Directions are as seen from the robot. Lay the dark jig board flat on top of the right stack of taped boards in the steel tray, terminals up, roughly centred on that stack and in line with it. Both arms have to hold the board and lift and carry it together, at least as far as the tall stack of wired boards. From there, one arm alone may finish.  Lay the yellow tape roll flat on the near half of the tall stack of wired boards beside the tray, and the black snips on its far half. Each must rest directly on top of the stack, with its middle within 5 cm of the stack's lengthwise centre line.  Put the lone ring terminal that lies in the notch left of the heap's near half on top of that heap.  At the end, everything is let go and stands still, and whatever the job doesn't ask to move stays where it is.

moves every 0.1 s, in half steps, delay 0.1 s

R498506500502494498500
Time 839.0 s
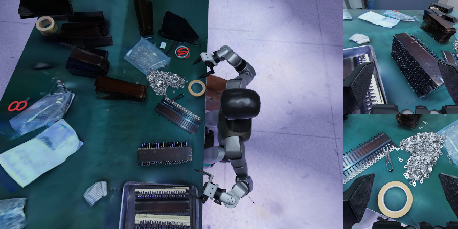C573 R534761390422557475471504596083e601754385 L522743254414525544545495589083e585759249

R498512498503488496500
R495520495509474495492
R491528495513466494492
R489536494515456492488
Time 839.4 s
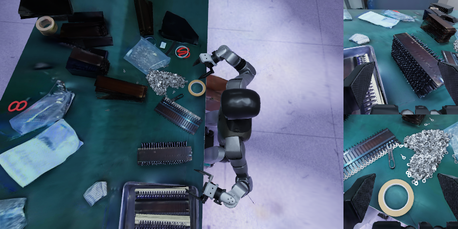C573 R534764390426560468464504593078e601753386 L522743254414525544545495589083e585759249

R489542494517452490492
R491546495517450490489
R491546493517448490492e478468529
R491546493517446490488e471464532
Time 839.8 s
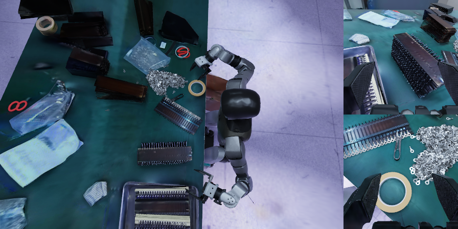C573 R533771388441567455440501580064e598750390 L522743254414525544545495589083e585759249

R491544491515446490491
R489544488511448491488
R491544491515448492492
R493548493515450490489e448478523
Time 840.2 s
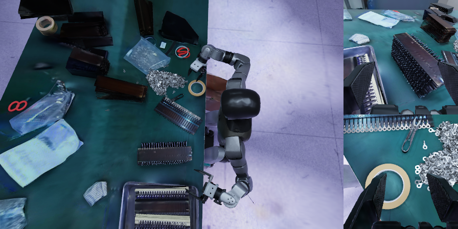C573 R531780387461575446418499558049e592746395 L522743254414525544545495589083e585759249

R495548493515452490492e447476519
R497548495511458491491
R493546491507462495494
R498550498507472495500
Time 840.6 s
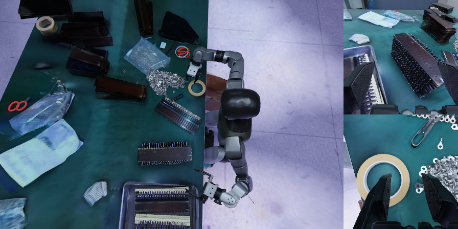C573 R531787386479581445407501537038e583743398 L522743254414525544545495589083e585759249

R502552498505482497500e474508500
R502532500504490499500e486498502
R498510502504494503500
R492494497499496506500
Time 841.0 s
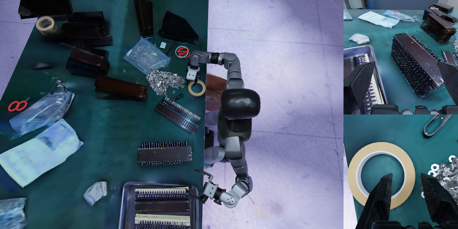C573 R532797386490584446403505526035e578746398 L522743254414525544545495589083e585759249

R490490499499498506500
R490488499499498506500
R490488499499498506500
R490488499499498506500
R490488499499498506500
R490488499499498506500
R488488498499498506500
